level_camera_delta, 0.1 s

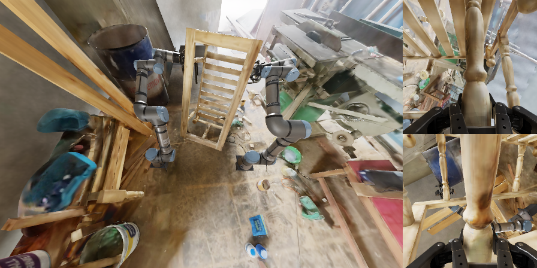R 345 543 847, -97 24 3, 19 85 -50, 44. L -74 533 1010, 98 21 6, 17 -91 39, 43. Camera 1390, -1 87 49, 100 1 0

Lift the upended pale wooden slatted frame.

R504500508499501500490 L504497506500500500487
